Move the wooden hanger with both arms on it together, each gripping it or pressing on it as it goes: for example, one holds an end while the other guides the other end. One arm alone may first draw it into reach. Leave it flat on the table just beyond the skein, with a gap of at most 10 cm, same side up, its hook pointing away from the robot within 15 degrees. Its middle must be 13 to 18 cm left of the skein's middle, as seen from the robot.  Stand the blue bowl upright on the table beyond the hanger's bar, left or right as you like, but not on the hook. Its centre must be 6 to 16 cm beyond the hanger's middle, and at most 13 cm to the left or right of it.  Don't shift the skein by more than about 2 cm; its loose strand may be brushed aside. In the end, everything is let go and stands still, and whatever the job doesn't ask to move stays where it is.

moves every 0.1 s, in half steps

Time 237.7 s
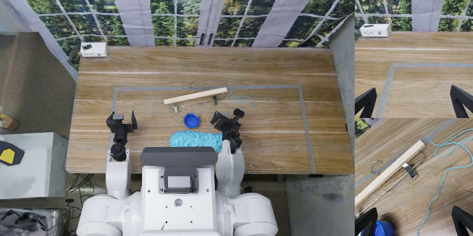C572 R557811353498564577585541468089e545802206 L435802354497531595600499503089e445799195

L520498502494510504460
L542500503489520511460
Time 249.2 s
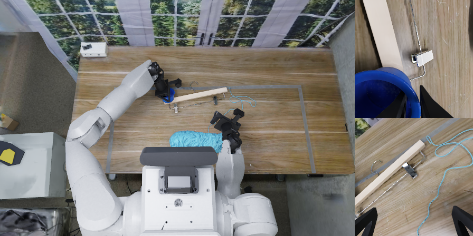C572 R557811353498564577585541468089e545802206 L489829380536585461499459409014e407765314

L500498500500500500484
L500500498500500500488
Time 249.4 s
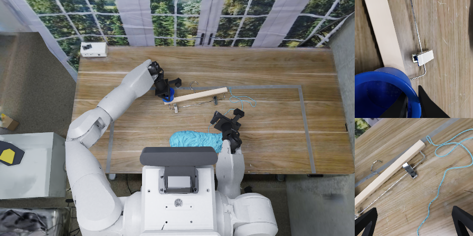C572 R557811353498564577585541468089e545802206 L489829380536585461499459409012e407765314

L500500500500500500488
L500500500500500500488
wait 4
L496488502
L494474504
L478468506510500503490
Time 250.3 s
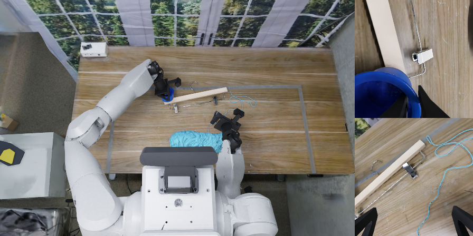C572 R557811353498564577585541468089e545802206 L488827380535586462499460408012e406764314

L465466509520500504490
L440480507531500509490e424472476
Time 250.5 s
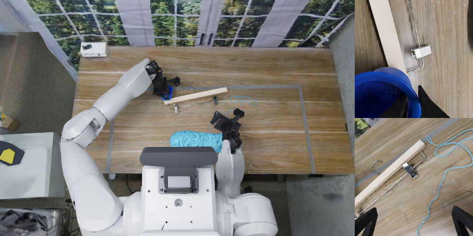C572 R557811353498564577585541468089e545802206 L485823381534589470499468405012e401762312

L422498506537500513490e417476463
L414506501537500513490
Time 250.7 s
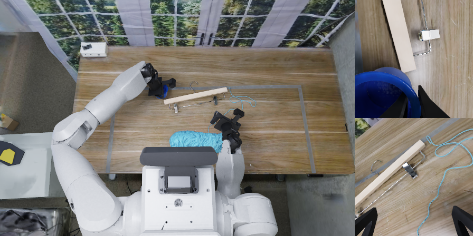C572 R557811353498564577585541468089e545802206 L478823383530594482501481402012e393760309

L418506503539500511490
L435526493527500510490
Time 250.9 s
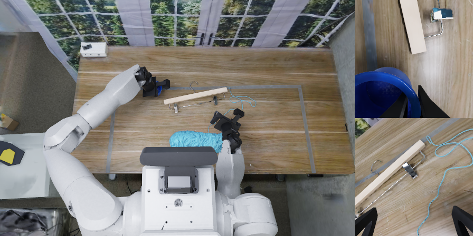C572 R557811353498564577585541468089e545802206 L470823384527596495502494400012e386760304

L449542490517500509490
L476546496508502503490
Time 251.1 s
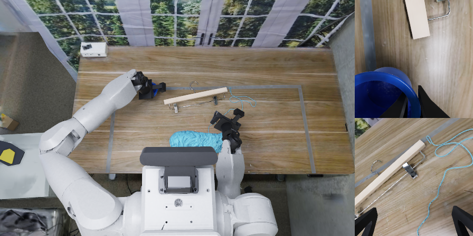C572 R557811353498564577585541468089e545802206 L466827383525597500502499400012e384760301

L490544497
L500532498
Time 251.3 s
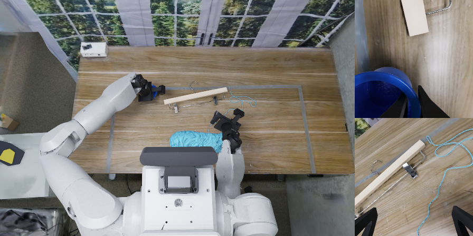C572 R557811353498564577585541468089e545802206 L465831382525597500501500400012e384762300

L500522500
L502510500
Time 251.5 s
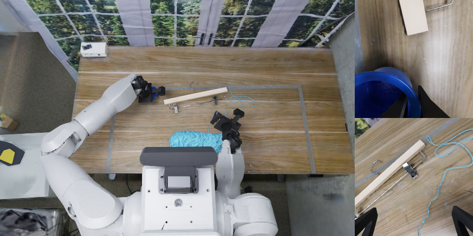C572 R557811353498564577585541468089e545802206 L465833382525597499501499400012e384762299

L502504502
hold
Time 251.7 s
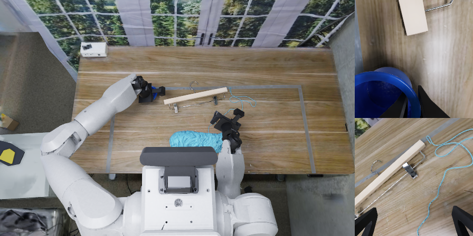C572 R557811353498564577585541468089e545802206 L465834382525597500501499400012e384763299

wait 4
L500504500
L500508500
L500510500
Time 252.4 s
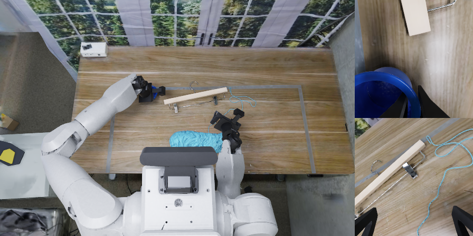C572 R557811353498564577585541468089e545802206 L465834383525597500501500400012e384763299

L500510500
L500512500
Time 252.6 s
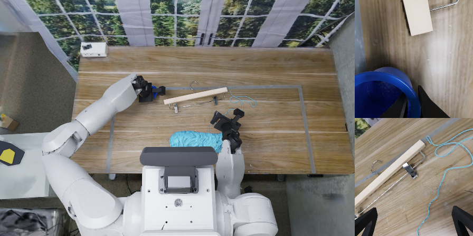C572 R557811353498564577585541468089e545802206 L465834383525597501501500400012e385763300

L500512498
L500514498
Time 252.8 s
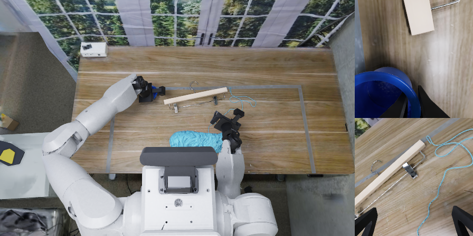C572 R557811353498564577585541468089e545802206 L465835383525597501501500400012e385763299

L500512498
L500500500
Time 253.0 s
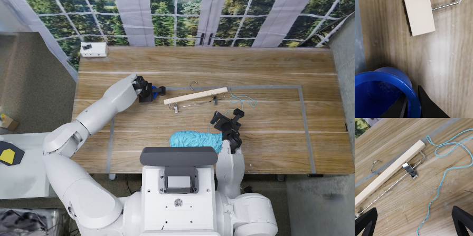C572 R557811353498564577585541468089e545802206 L465835384525597501501501400012e385763300

L500500500
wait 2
L500504496500500500527
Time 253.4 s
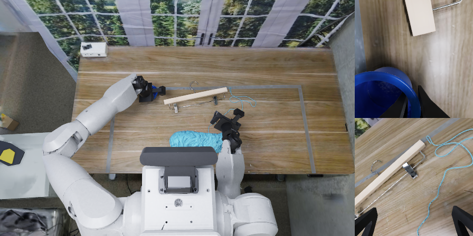C572 R557811353498564577585541468089e545802206 L466835384525597501501501400014e385763300

L500502496500500500527
L500502498500500500522
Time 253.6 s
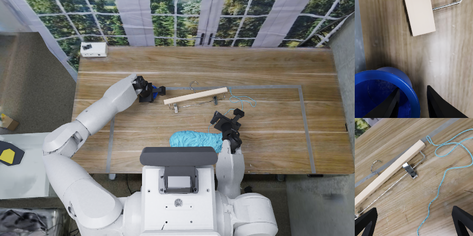C572 R557811353498564577585541468089e545802206 L466836384525597501501501400035e385763300

L500500500500500500505
L500500500
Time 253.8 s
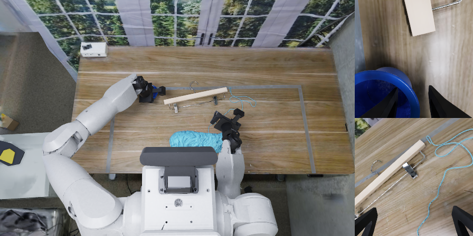C572 R557811353498564577585541468089e545802206 L466836384525597501501501400037e385764300

hold
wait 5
R500500504500496498468 L500496500
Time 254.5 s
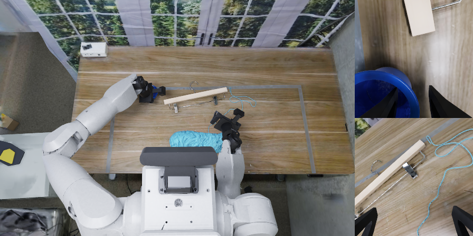C572 R557811353498564577585541468083e546802206 L466836384525597501501501400037e385764300

R500498506500492498468 L498494500
R501498512500486494481e589506511 L496486500
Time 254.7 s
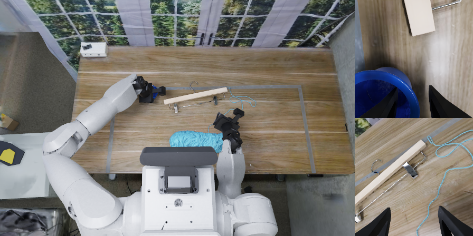C572 R557811353497564577586541470057e547802206 L466836384525597501501501400037e385764300

R501496518499480492500e618506518 L494482500
R506496528497468484500e657502535 L492472499
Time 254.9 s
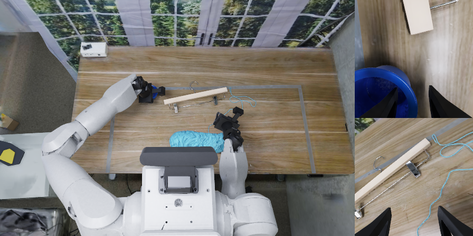C572 R557811355493564576589539476055e557802208 L465835383525597501501501400037e384763299

R509496535498460480500e675496554 L492466497
R510494547498446476500e709480577 L492452501500498498500
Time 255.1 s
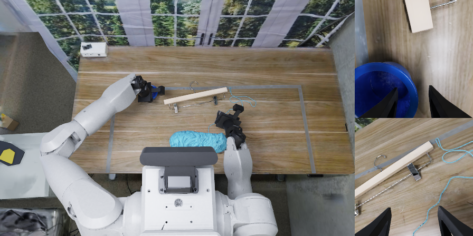C572 R557810357489565576592535483056e568802211 L464832384525597503501502400037e383762299

R507496556496434472500e743458602 L494444499498498496500
R509500563493422468500e778428629 L507448493496496494500
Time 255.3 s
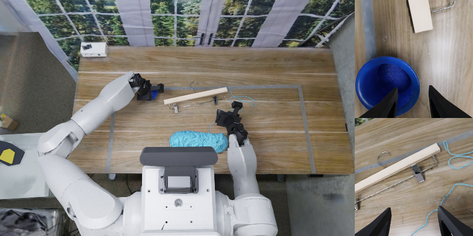C572 R557810359484565574595532493056e579801215 L464827384526597503503503400037e382760299

R514500573493412464500e806394659 L520454494498496494500
R517504579493402458500e827354690 L538468493498496494518
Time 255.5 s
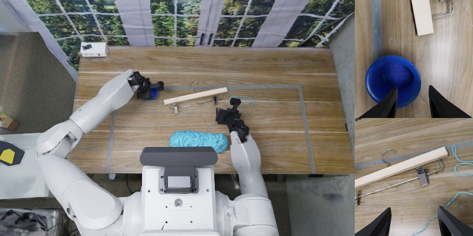C572 R555810362478566572596529504056e589799220 L465823385527596504505503400041e381760299

R525506586490392455500e837312721 L551480492497496492518
R532512592490382449500e836274749 L560490493497496492511
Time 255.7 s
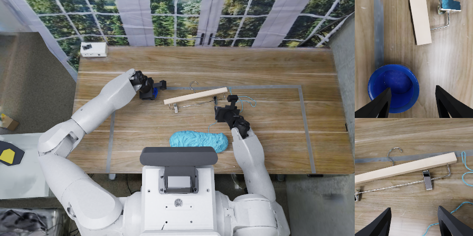C572 R553810365471566569596525515056e598797226 L469821384529596504507502400054e383760300

R544516599487372443500e824246772 L564494493497498492500
R559520603487366437500e799226788 L560498495499496492500
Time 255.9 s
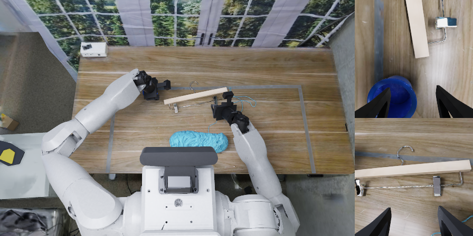C572 R548810368463567565593523529056e607793234 L475820384531595504508501400055e386762301

R577524608486358431500e767216797 L558498497499496492500
R602530612486354425500e734214800 L556498497498496494500
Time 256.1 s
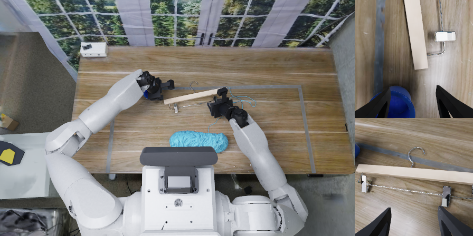C572 R543810372457567560588519543056e615788243 L480820384533594504509501400055e388764302

R622536614485350419500e697218799 L558498497498496494500e539528505
R638544615485342415500e663224800 L560494501499496492500e540530503
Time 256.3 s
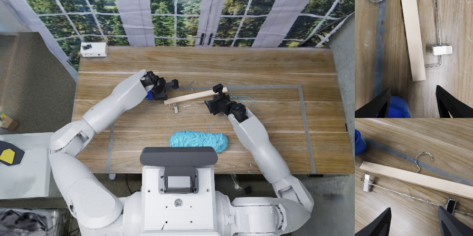C572 R539810375452568555583515554056e619784251 L486818384536593505511501401055e392766303

R654552618482334409500e631234800 L558500497499496492500
R669560622482326401500e603244797 L556506493500494494500
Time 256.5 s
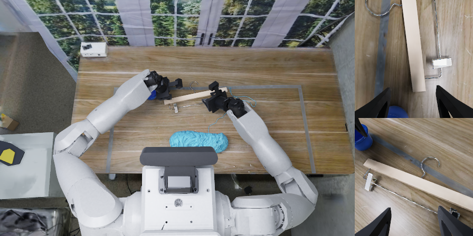C572 R536810377448569551576511563056e623780259 L491819384537593506513501401055e395769303

R683564625483322397500e573256797 L554506498500494494500
R694564618483330397500e559270776 L536504497
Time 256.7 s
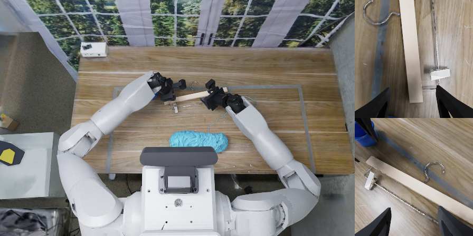C572 R534811380445570546569508572056e625776265 L496820383539592506514501401055e398771303

R705574623483320391500e529284779 L534508499498498496500
R713582627482310385500e501296781 L538514503500496496500
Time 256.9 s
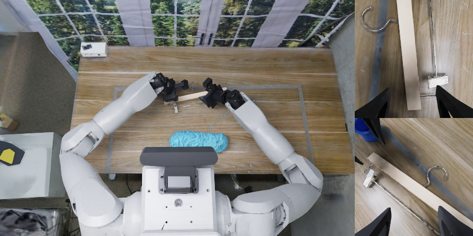C572 R532812382442571541561505579056e626773272 L498820384539592507515501401055e401772303

R719588622484310383500e482312770 L535520505500494494500
R720592616484310381500e465328760 L534526495498496494500
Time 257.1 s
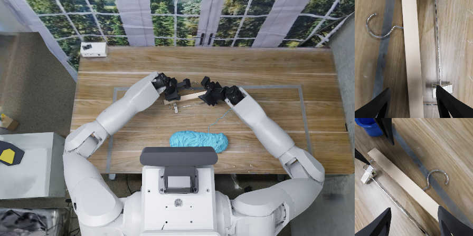C572 R531813385441573535552501585056e627769278 L502821385541591508517501401055e403774303

R722596606484320385500e458346738 L522530494
R721600598485334387500e452364717 L514532499
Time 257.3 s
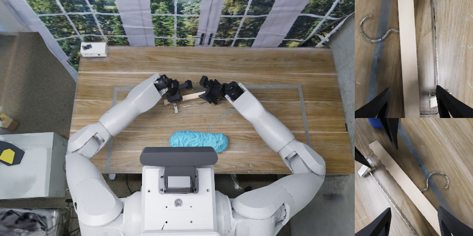C572 R531816387441575528541498591056e627765283 L504825384542591508518500402055e405776302

R718598588485348393500e452380693 L510524503
R711592579486364399500e450396669 L510518501
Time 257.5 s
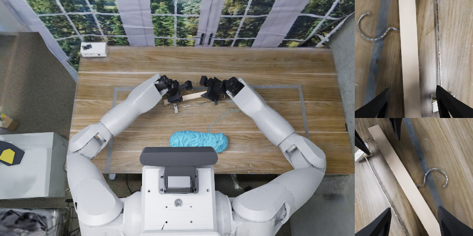C572 R535819389443580521526494596056e626762289 L504827385542591508518500402055e406776302

R702576569486384407500e454410646 L510508499
R684558559485404417500e458424622 L506504500
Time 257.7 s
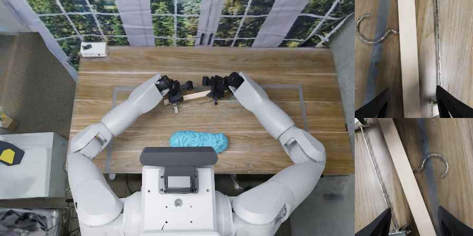C572 R542824392450586511508492599056e625758295 L505827385542591508518500402055e407777302

R655538549486424431500e464438597
R626518542490448447500e474452572
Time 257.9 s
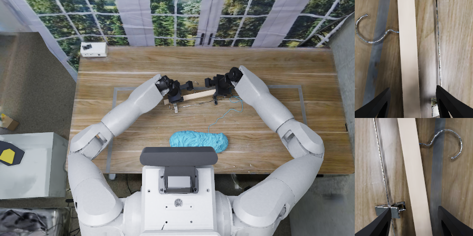C572 R552829393464593499487496599056e623755301 L505827385542591508518500402055e407777302

R587500535495470464500e484466547
R534486527501490486500
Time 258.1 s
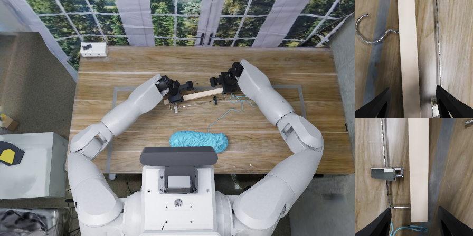C572 R560828397475597495479499598056e621752305 L505827385542591508518500402055e407777302

R499488510
R496500500
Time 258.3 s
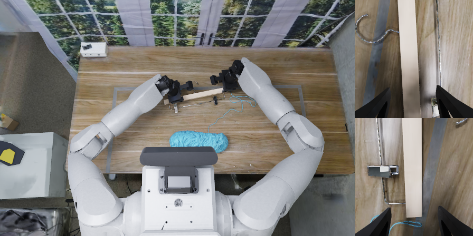C572 R560827398475597496479499598056e621751306 L505828385542591508518500402055e407777302

R496504498
R496502498
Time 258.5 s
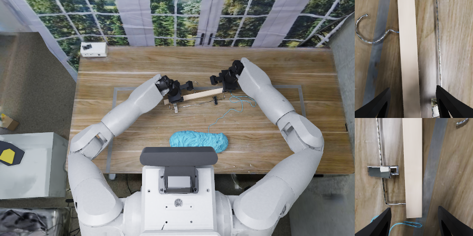C572 R560827398475597496479499598056e621751306 L505828385542591507518500402055e407777302

R496502496
hold
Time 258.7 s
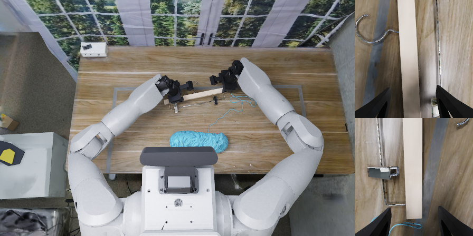C572 R560827398475597496479499598056e621751306 L505828385542591507518500402055e407777302

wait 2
R498514500 L504512504500498500500
R496528502 L509524509502496498500
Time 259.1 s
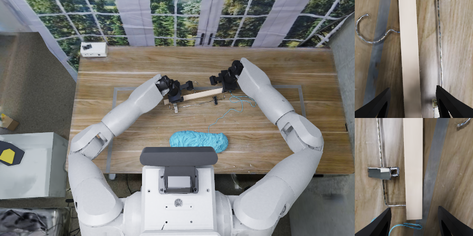C572 R560828398475597496478499598056e621752306 L505829386542590508519500402055e408777302

R492542501 L517536511502494498500
R488550499498502502500 L522546504500494500500
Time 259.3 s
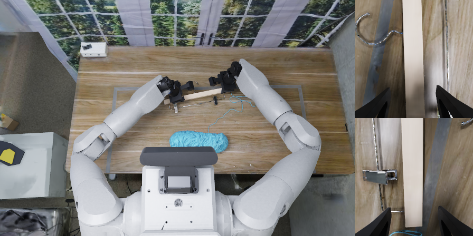C572 R559832398475597495478499598056e619753306 L507833387542590510521501402055e411779301

R488544497 L522540502
R490536499 L518532502
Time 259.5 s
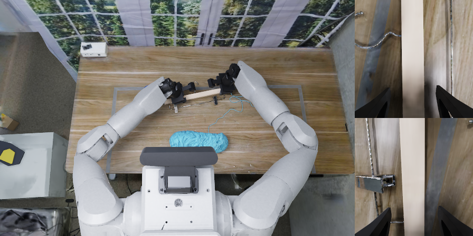C572 R558837398474596494479500598056e617755307 L509836387542590510522500402055e413781301

R494522500 L510520503
R496514502 L504514504
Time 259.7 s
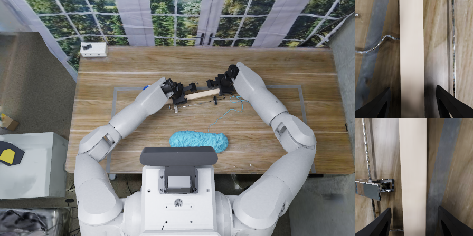C572 R557838397474596494479500598056e616756307 L510838387542590510522500402055e415781301

R498508502500500500488 L502508502500500500488
R500506502500500500488 L500506502500500500488
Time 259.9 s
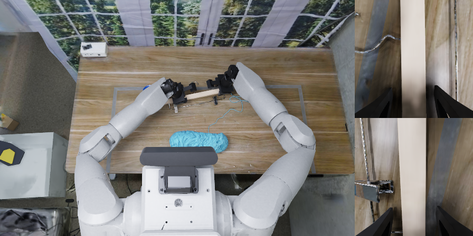C572 R557839398474596494479500598051e616756307 L510839387542590510522500402050e415781301

R500504502500500500464 L502502500500500500464
R500502502502500500472 L500500500500500500472
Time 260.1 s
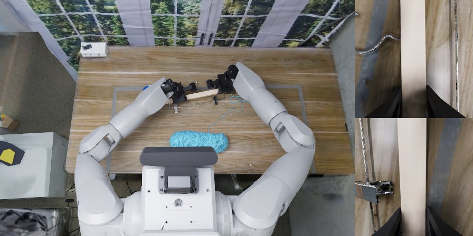C572 R557839398474596494479500598031e616756307 L510839387542590510522500402030e415781301

R500502502502500500484 L500500500500500500484
R502502502502500500488 L500500500500500500487
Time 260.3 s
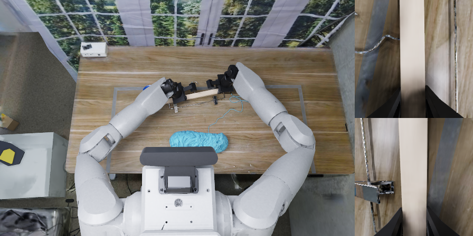C572 R557839398474596494478500598027e616756307 L510839387542590510522500402028e415781301

R502502502502500500488 L500500500500500500487
R502502502502500500488 L500500500500500500487
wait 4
R500490498 L500490498
R502480498 L500478496
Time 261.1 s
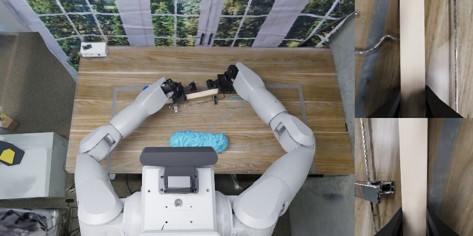C572 R556839398474596495479500598027e616756307 L510839388542590510522501402028e415781301

R496470480500502500490 L496470480
R491462463 L495466464
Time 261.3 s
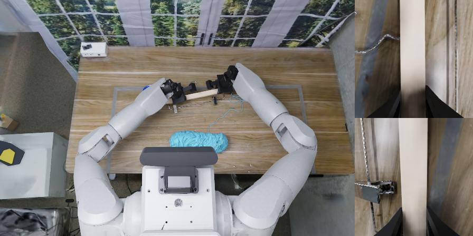C572 R556837396474597496478499598027e618755305 L509836386541591511522501403028e413781300

R483472439498504500490 L488476447500506498490
R476486426496506500490 L475486440500510498490
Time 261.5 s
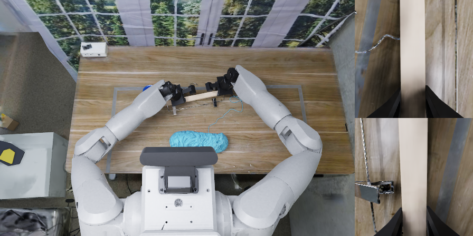C572 R554834391475597497480498598027e622754302 L508834381541590511521502402028e409781298

R461496421496510500490 L459494441498512498490
R456498423496512500490 L448498448498514498490
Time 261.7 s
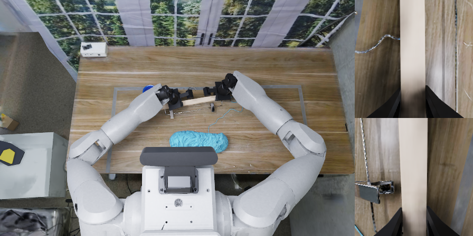C572 R551834383475597498484498599027e625755299 L504835376542590509517502402028e404781295

R446498434496512500490 L438498457498514500490
R437496443496510502490 L433496461498512500490
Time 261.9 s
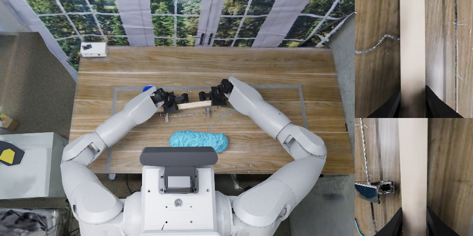C572 R545835377475597498488499599027e625756297 L498835372542590507513502401028e398779292

R428492454496508502490 L425494470498510500490
R424494460496508502490 L420494475498510500490
